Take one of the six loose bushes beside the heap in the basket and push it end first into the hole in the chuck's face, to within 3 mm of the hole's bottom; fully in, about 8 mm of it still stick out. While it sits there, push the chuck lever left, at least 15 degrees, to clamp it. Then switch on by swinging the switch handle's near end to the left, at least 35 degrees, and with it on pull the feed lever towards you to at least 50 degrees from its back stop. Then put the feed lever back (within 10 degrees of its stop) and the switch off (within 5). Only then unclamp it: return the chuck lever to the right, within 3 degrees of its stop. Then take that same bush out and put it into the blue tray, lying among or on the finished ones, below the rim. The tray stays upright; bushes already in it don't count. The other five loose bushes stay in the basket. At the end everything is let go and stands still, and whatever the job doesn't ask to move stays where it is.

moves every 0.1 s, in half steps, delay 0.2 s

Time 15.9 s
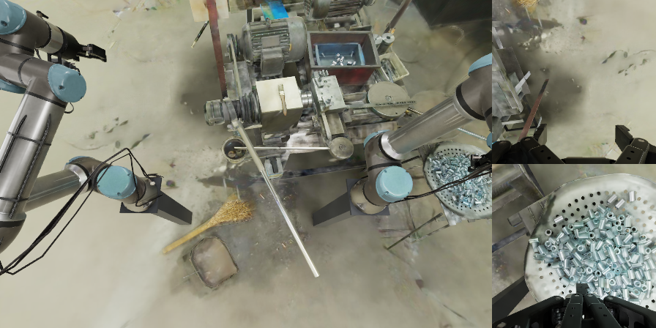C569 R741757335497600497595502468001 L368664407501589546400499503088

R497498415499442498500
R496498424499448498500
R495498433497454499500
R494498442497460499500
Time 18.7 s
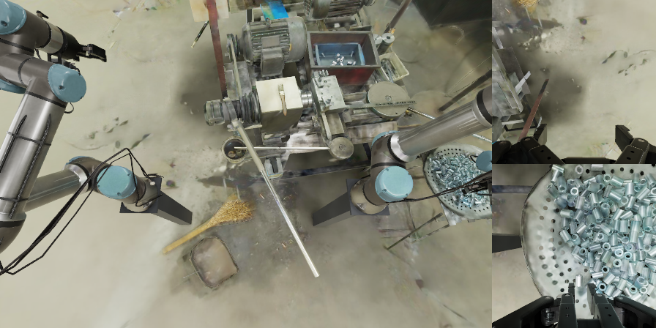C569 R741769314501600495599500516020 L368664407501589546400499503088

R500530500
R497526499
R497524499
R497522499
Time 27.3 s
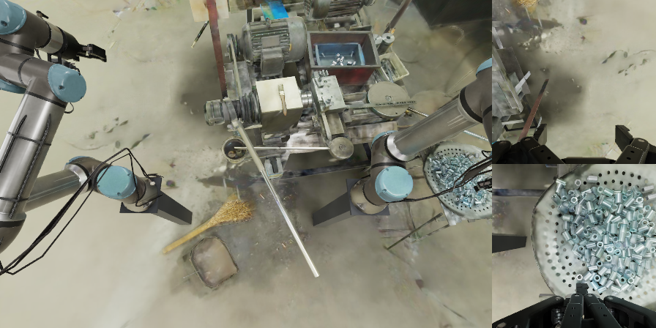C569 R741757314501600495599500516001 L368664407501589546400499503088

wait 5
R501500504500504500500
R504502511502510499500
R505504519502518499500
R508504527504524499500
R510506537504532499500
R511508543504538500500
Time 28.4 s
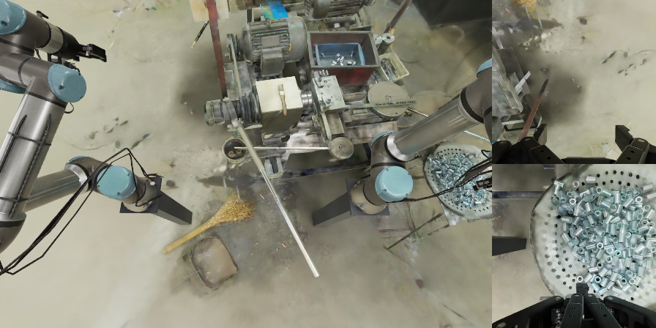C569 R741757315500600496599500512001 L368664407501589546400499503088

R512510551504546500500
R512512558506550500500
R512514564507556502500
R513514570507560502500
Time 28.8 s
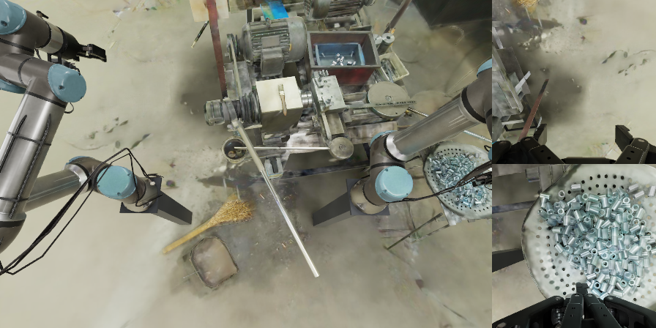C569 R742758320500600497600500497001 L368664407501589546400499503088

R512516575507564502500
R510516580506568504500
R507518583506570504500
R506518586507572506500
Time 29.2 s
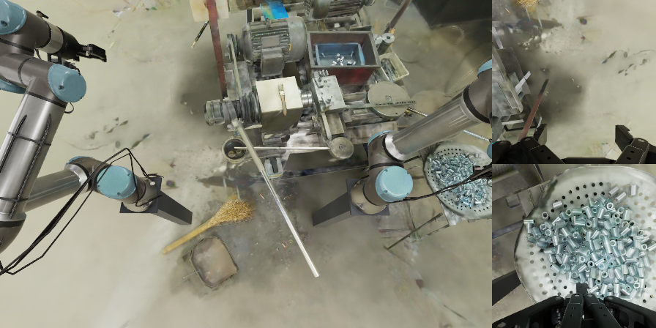C569 R743760328499600500596501473001 L368664407501589546400499503088

R505518588507574506500
R503520589507574506500
R501520590506574509500
R498520589506574509500
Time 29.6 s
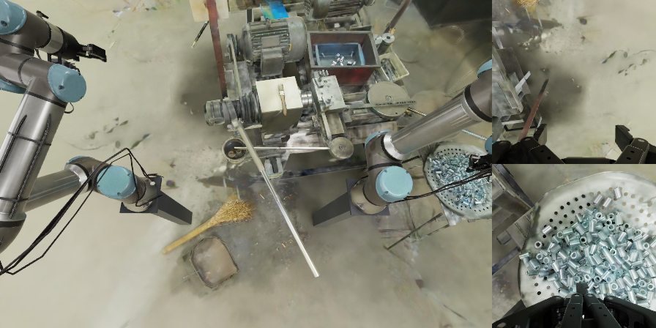C569 R744762338498600503584504446001 L368664407501589546400499503088

R498520587504572509500
R494518584504570509500
R493518580502566510500
R491518576502564510500
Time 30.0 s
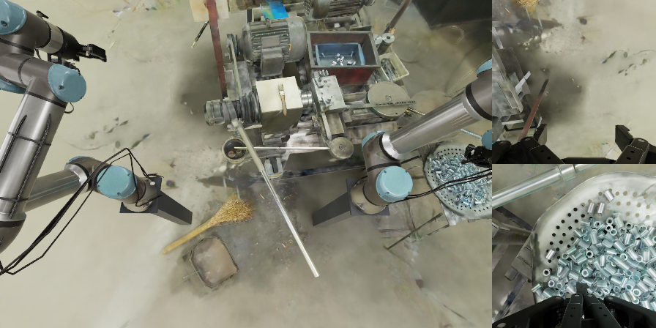C569 R744765349496600506563508423001 L368664407501589546400499503088

R492516572502560510500
R490516566502554510500
R491514559502548510500
R491512553501542508500
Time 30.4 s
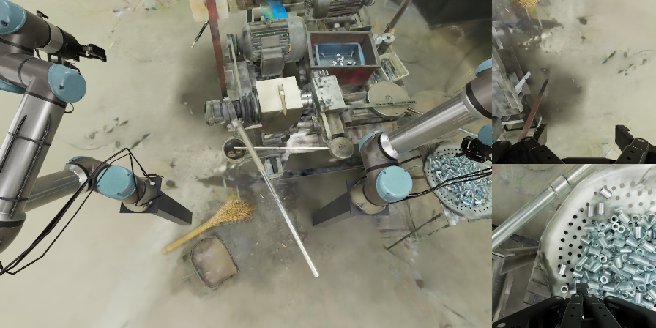C569 R743767358494599509540510409001 L368664407501589546400499503088

R492510544500536506500
R494506535500528506500
R495504526500520504500
R498502518501514502500
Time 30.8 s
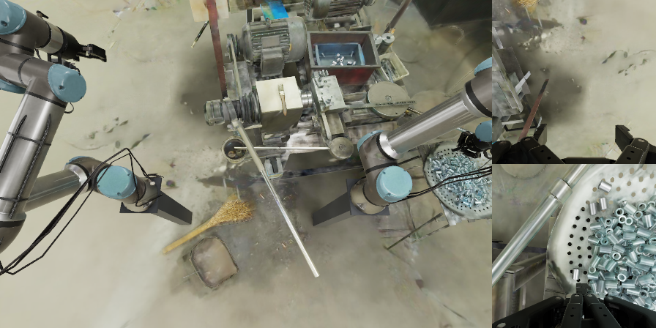C569 R741769365492599510522512403001 L368664407501589546400499503088

R500502511501508502500
R500500506
hold
hold
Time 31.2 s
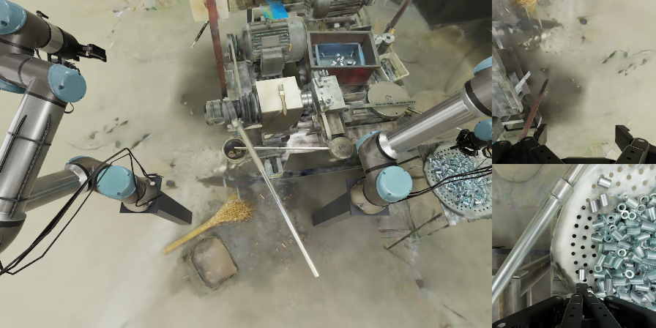C569 R741769367491599511515512402001 L368664407501589546400499503088

hold
hold
R503510501500500500519
R501522502500500500519
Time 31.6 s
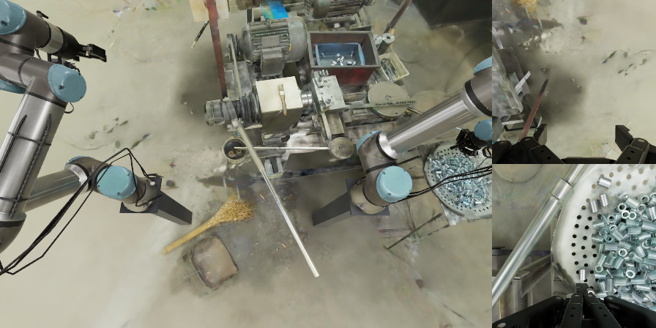C569 R741769367491599511515512402001 L368664407501589546400499503088

R501532502500500500519
R503536501500500500519
R500538500500500500512
R497536499
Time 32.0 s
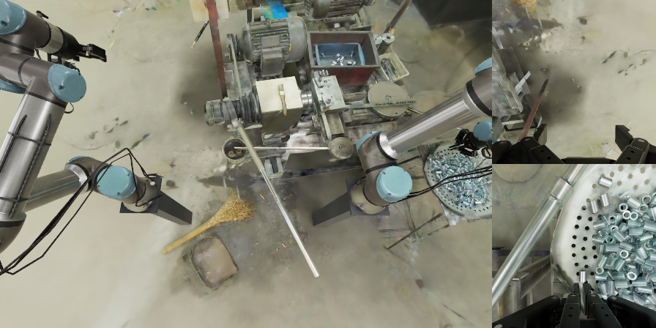C569 R741771368491599511515512402014 L368664407501589546400499503088

R497534499
R497530499
R497528499
R499526498
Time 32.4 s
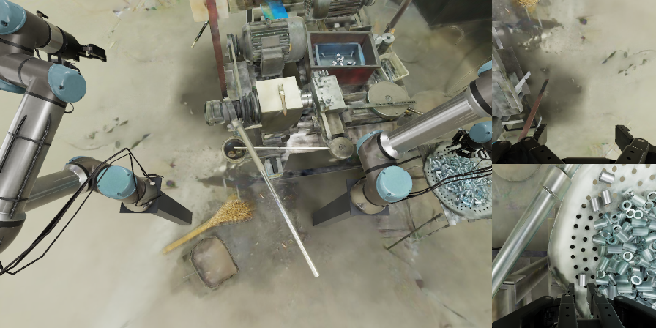C569 R741776368491599511515512402020 L368664407501589546400499503088

R500524500
R500522500
R498520501
R497518499
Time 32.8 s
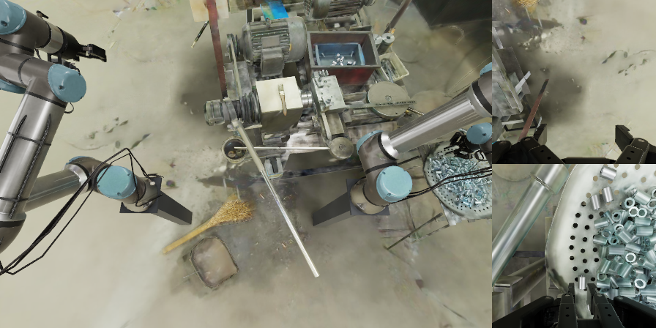C569 R741779368491599511515512402020 L368664407501589546400499503088

R497516499
R497514499
R497514499
R500512500
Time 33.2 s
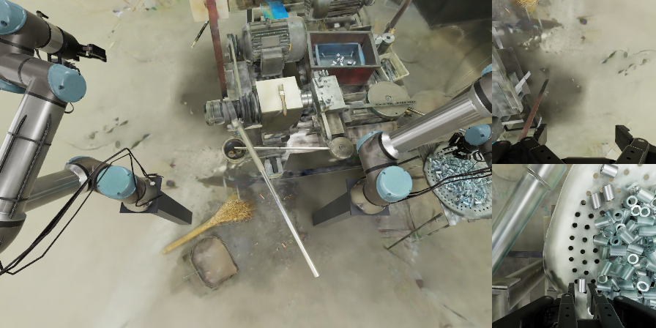C569 R741781368491599511515512402020 L368664407501589546400499503088

R500512500
R500510500
R500510500
R500510500
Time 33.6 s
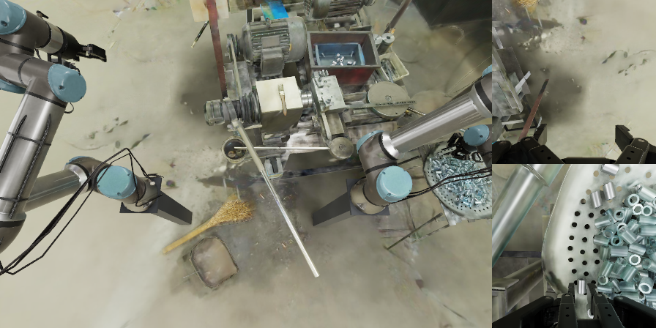C569 R741782368491599511515512402020 L368664407501589546400499503088

R500510500
R500508500
R500508500
R500508500
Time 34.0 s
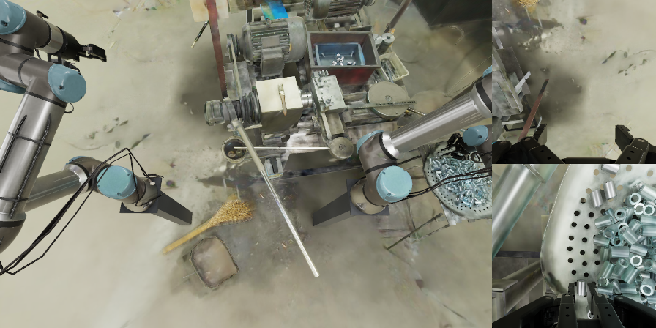C569 R741783368491599511515512402020 L368664407501589546400499503088

R500508500
R500508500
R500508500
R500506500
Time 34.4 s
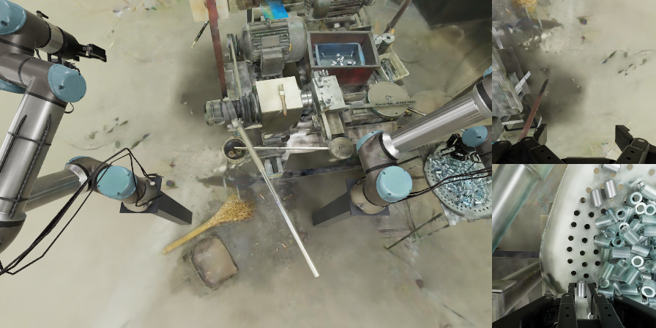C569 R741784368491599511515512402020 L368664407501589546400499503088

hold
hold
hold
hold
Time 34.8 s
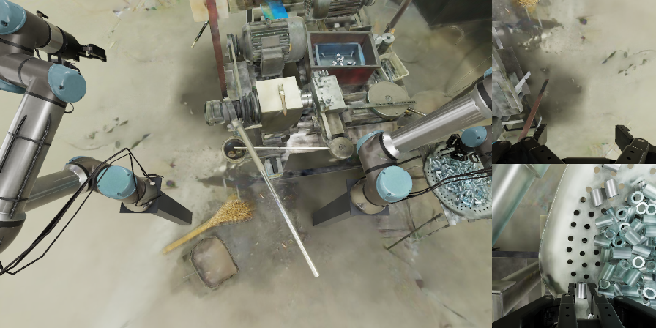C569 R742785368491599511515512402020 L368664407501589546400499503088

hold
R502504499497500499500
R502506499
R504508500
R504510500
R506510500
R507510502
R506508500
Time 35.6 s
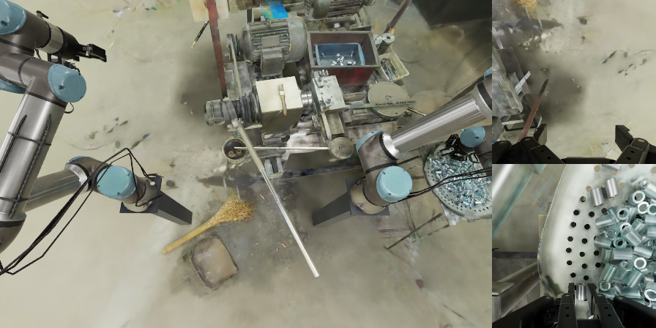C569 R742786368491599510515512402020 L368664407501589546400499503088

R506508500498500501500
R506506500
R506506500
R504506500
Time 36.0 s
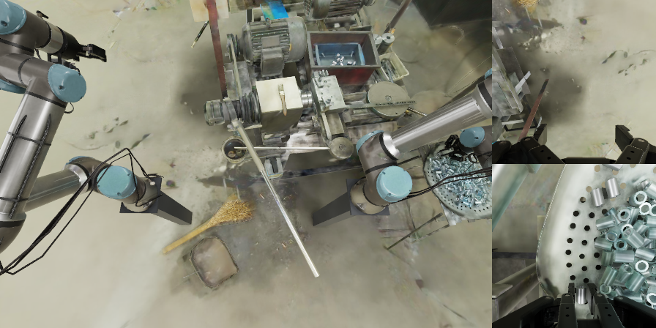C569 R742787368491599510515511402020 L368664407501589546400499503088

R504506500
R504506500497500499500
R504506500
R504506500
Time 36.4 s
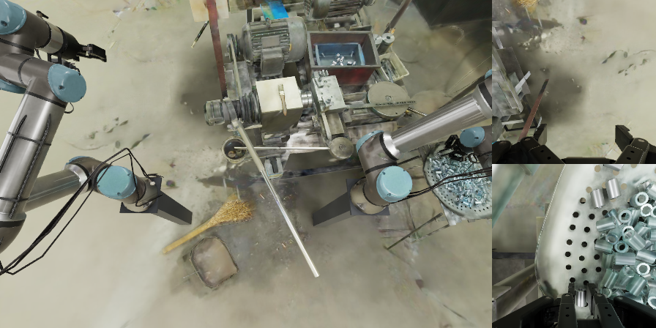C569 R743788368491599510515511402020 L368664407501589546400499503088

R504506500
R504506500
R504506500
R504504500
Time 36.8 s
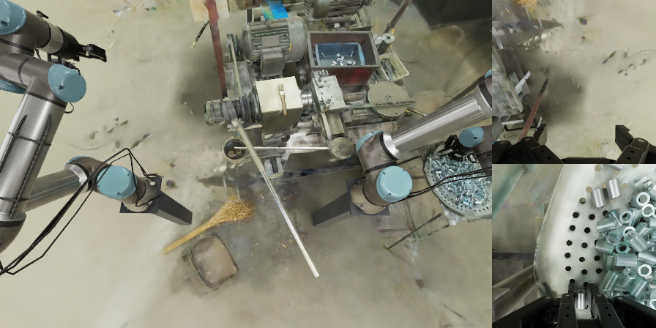C569 R743789368491599509515510402020 L368664407501589546400499503088

R504502500
hold
hold
hold
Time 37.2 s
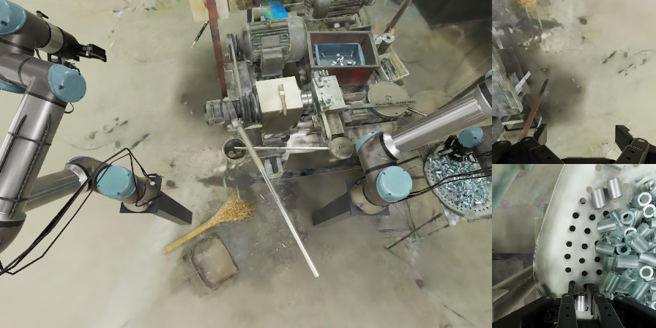C569 R743790368491599509515510402019 L368664407501589546400499503088

hold
hold
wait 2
R497500499500500500481
R497500499500500500481
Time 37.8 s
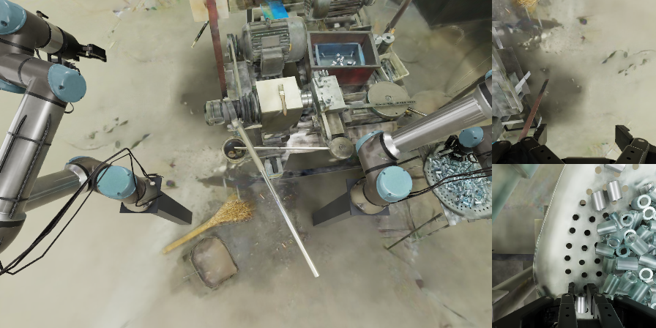C569 R744789368492599509515510402019 L368664407501589546400499503088

R497500499500500500481
hold
R498500501500500500486
R498500501500500500486
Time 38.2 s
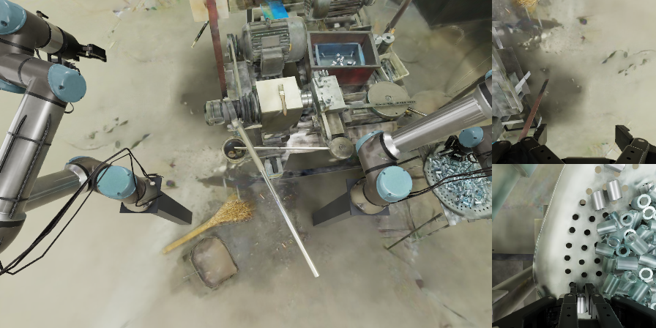C569 R744789368492599509515510402014 L368664407501589546400499503088

R500500500500500500486
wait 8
R498496501
R497494499
R496490500
R495486498
R496488500
R497490499
R497494499
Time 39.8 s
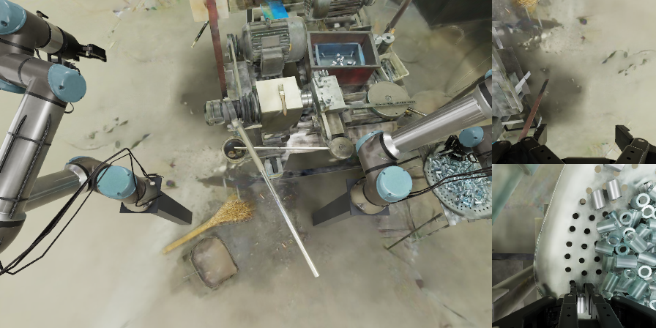C569 R743789368492599509515510402014 L368664407501589546400499503088

R500496500
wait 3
R495486498503500501490
R490476497504500500490
R488456496
R488442496
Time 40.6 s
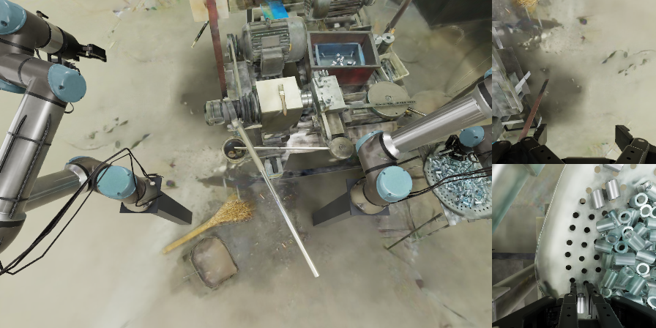C569 R743787368492599509515510402014 L368664407501589546400499503088

R490416497
R493396498
R496370500
R498348501
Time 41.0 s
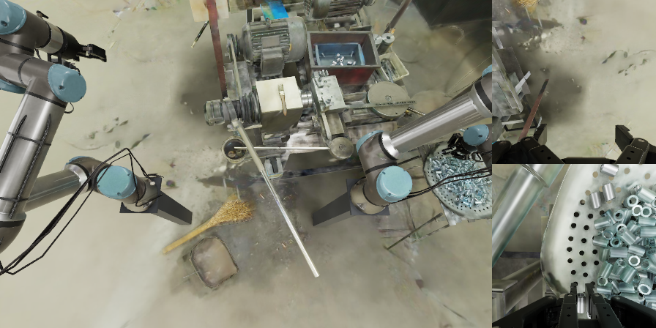C569 R742781368491599510515511402014 L368664407501589546400499503088

R501332502
R501324502
R500362500
R500404500
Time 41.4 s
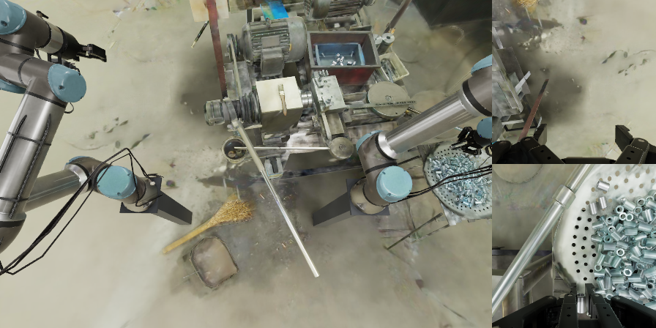C569 R741764367491599510515511402014 L368664407501589546400499503088

R500446500
R500472500
R501486502
R501494502
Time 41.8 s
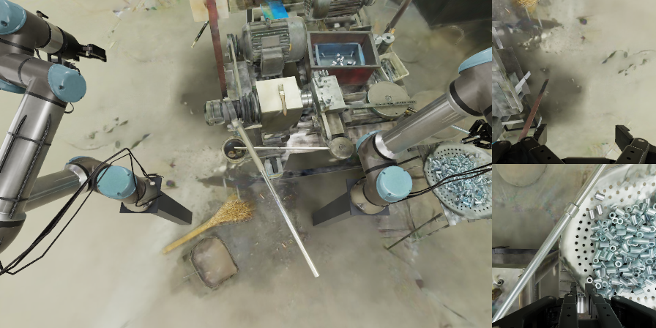C569 R741751367491599510515511402014 L368664407501589546400499503088

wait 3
R497498508
R486494525
R469490553
R444484587496500501490
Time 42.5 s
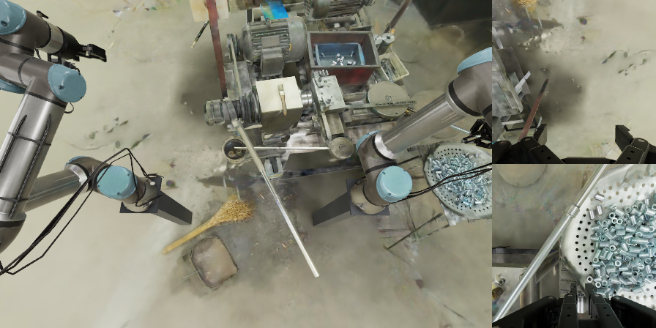C569 R741750368491599510515512402014 L368664407501589546400499503088

R415478622
R382472652493500503490
R350466675492500501490
R315460691489500500490
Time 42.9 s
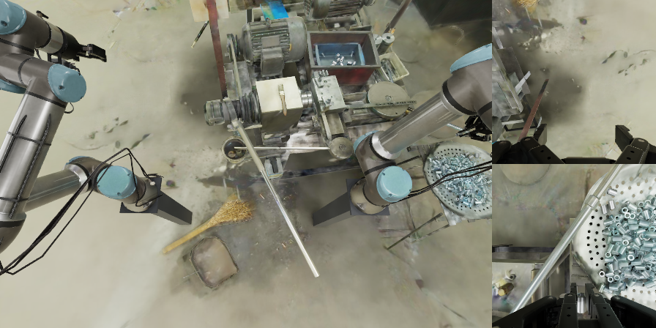C569 R735748377491599510515511402014 L368664407501589546400499503088

R348468648492500501490
R321464652491500499490
R293460651493500498490
R329468617495498498490
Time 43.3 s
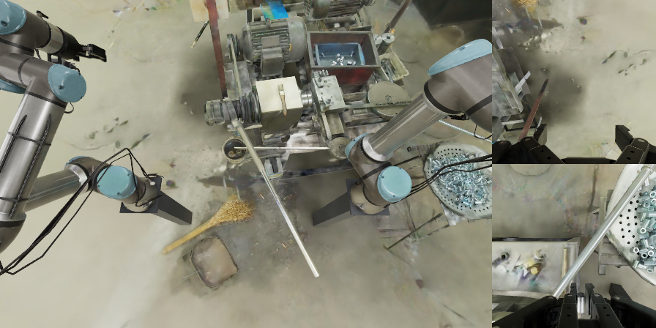C569 R716744398490599506515507401014 L368664407501589546400499503088

R290464622494498496490
R255460616494500496490
R298468588494500496490
R262462583494500496490
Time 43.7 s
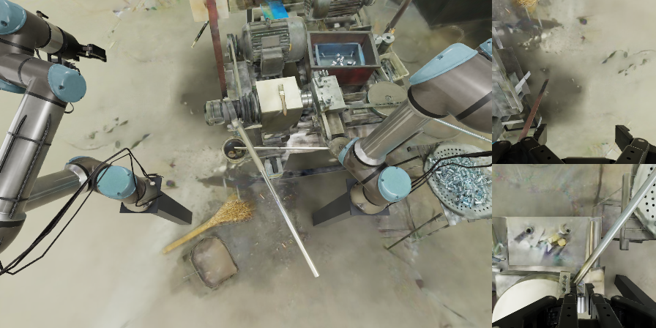C569 R694739414491600503515505401014 L368664407501589546400499503088

R233460571493500494490
R284466551496500495490
R253462539496500495490
R233460520498500494490
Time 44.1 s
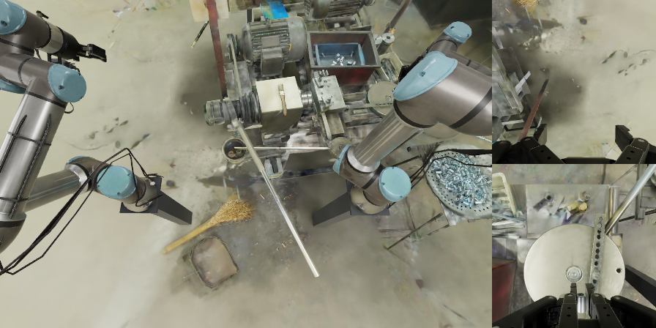C569 R665735425493600501515502401014 L368664407501589546400499503088

R285468510
R265464494498500494490
R256462476498500494490
R242460456500500494490
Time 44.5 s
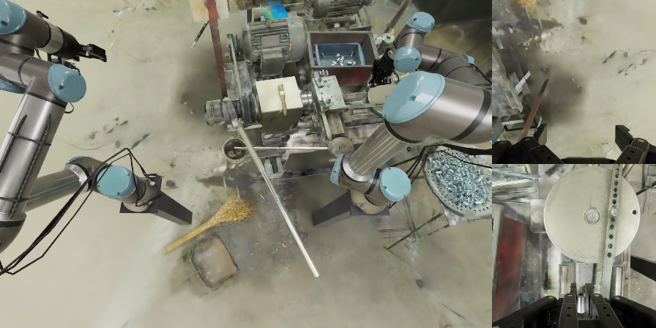C569 R636731429495600499515500401014 L368664407501589546400499503088

R295468460
R303468447
R316470437500500496490
R322472430
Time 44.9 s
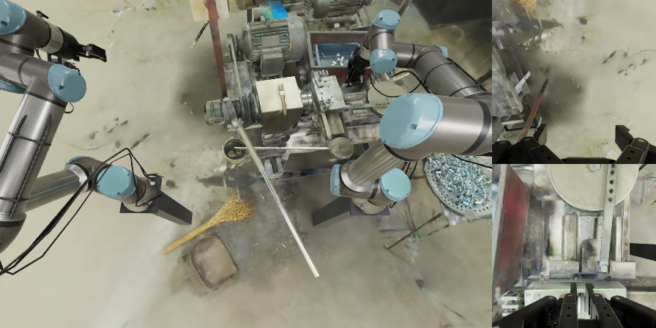C569 R608726426497600499515499401014 L368664407501589546400499503088

R337474429500500496490
R365478435
R400482449
R437488465
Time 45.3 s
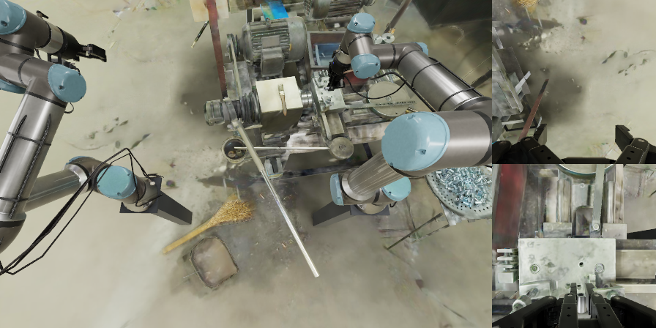C569 R586723418499600499515499401014 L368664407501589546400499503088

R464492480
R483496490
R491498495
hold
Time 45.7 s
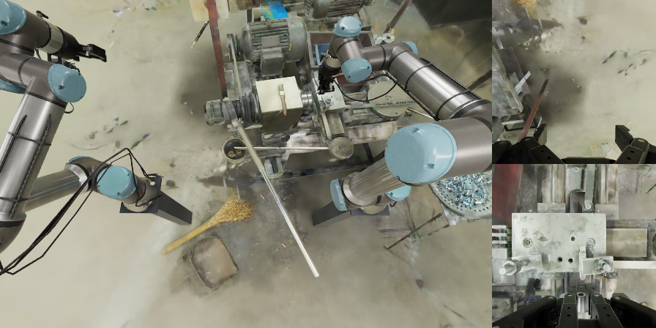C569 R577721413500600499515499401014 L368664407501589546400499503088

hold
hold
hold
hold
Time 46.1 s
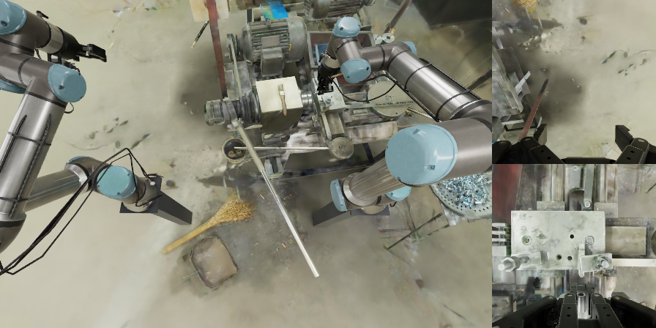C569 R576721413500600499515499401014 L368664407501589546400499503088

R500512500
R498520501
R496530501
R496530501
R496532501
R496530501
R496530500
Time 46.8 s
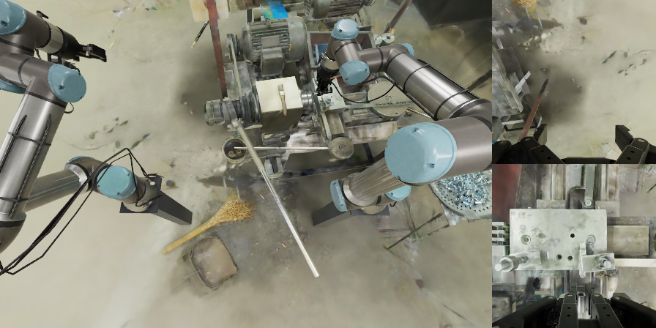C569 R576723413500600499515500401014 L368664407501589546400499503088

R496530500
R497528499
R497526499
R497524499
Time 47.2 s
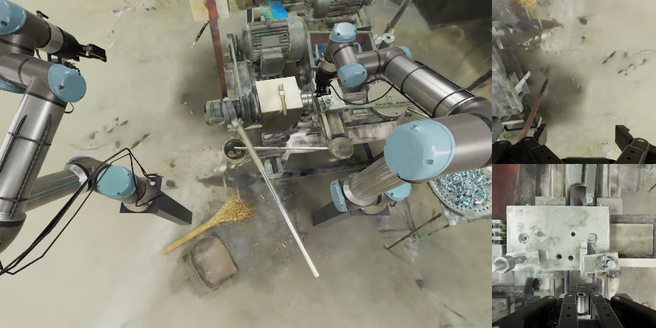C569 R575726413500600499515500401014 L368664407501589546400499503088

R497522499
R497522499
R497520499
R497518499
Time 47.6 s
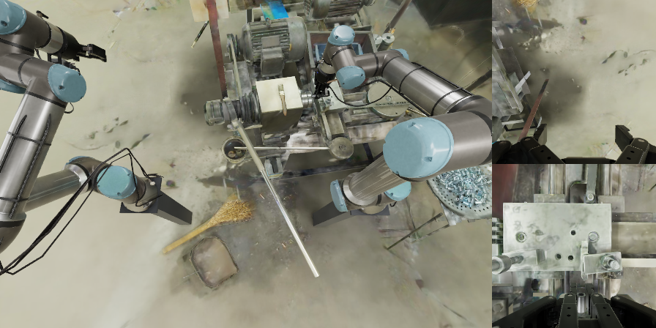C569 R575729413500600499515500401014 L368664407501589546400499503088

R497518499
R499516498
R499516498
R500514500
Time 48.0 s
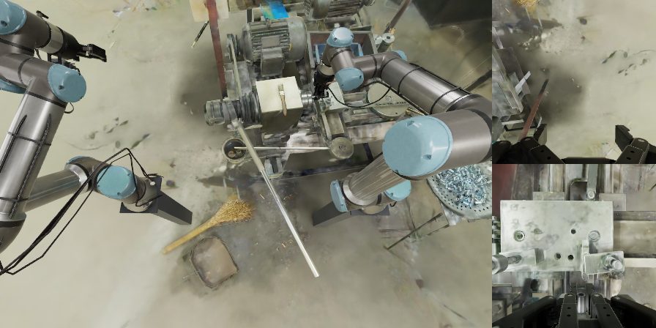C569 R575731413500600499515500401014 L368664407501589546400499503088

R500514500
R500512500
R499512498
R499510498
